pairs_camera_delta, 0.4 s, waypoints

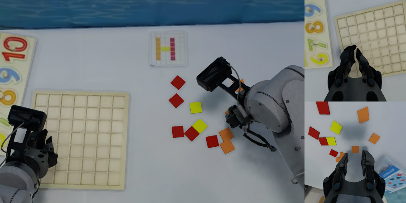R 187 22 1033, -16 11 98, 73 -66 20, 40. L -232 88 1028, 14 -39 91, 98 21 -6, 0. Camera 1031, 0 -29 -96

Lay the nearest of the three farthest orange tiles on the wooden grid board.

R: position x=+0 y=+4 z=+30 rotation rx=+0.0 ry=+0.0 rz=+0.0 grip=-1 | L: position x=+1 y=+1 z=+2 rotation rx=-0.3 ry=+0.0 rz=+0.0
